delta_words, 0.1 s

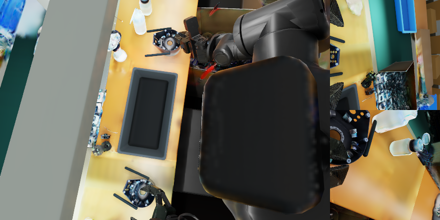R 68 928 556, -34 65 68, 89 0 45, 8. L -116 788 -185, -78 58 24, 31 2 95, 95. Camera 1014, 0 98 19, 100 0 0

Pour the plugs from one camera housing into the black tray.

R left 15 up 1 near 26 ccw 1 close 8
